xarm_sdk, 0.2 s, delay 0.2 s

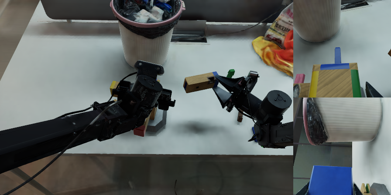R 480 -199 152, 66 75 -1, -1 0 -100, 44. L 417 21 184, 85 -15 -50, -18 -98 -1, 72. Camera -2 12 716, 58 2 -81, 6 -100 2
right.set_servo_cartesian([480.3, -198.5, 152.3, -90.3, 0.4, -41.6])
right.set_gripper_position(424)
left.set_servo_cartesian([416.8, 21.2, 183.6, -178.8, -60.1, -11.4])
left.set_gripper_position(694)

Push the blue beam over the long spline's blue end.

right.set_servo_cartesian([480.4, -198.7, 152.0, -90.3, 0.4, -41.6])
right.set_gripper_position(287)
left.set_servo_cartesian([419.4, 17.4, 186.1, -179.7, -60.7, -11.4])
left.set_gripper_position(664)
